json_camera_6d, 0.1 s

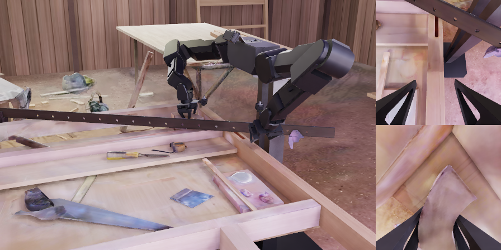R 9 -25 2168, 15 95 27, -40 31 -86, 49. L 286 53 1763, -19 59 79, 94 -13 32, 77. Camera 785, 0 -94 -34
{"right": {"position": [0.009, -0.025, 2.168], "rotation": [0.902, -0.020, -0.431, -0.404, 0.313, -0.860], "gripper": 0.049}, "left": {"position": [0.286, 0.053, 1.763], "rotation": [-0.287, -0.801, 0.525, 0.938, -0.125, 0.322], "gripper": 0.077}}

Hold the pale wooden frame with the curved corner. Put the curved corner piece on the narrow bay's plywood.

{"right": {"position": [0.008, -0.011, 2.168], "rotation": [0.902, -0.027, -0.431, -0.402, 0.310, -0.861], "gripper": 0.006}, "left": {"position": [0.286, 0.053, 1.763], "rotation": [-0.287, -0.801, 0.526, 0.938, -0.125, 0.322], "gripper": 0.078}}
